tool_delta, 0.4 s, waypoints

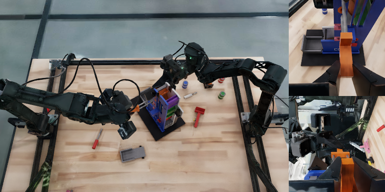R 35 813 425, -85 2 -53, 2 100 1, 13. L -61 814 320, 60 72 35, 52 -1 -85, 13. Camera 1041, -1 90 43, 100 1 0

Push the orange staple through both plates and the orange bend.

R499500500500499500487 L502499504501500501487
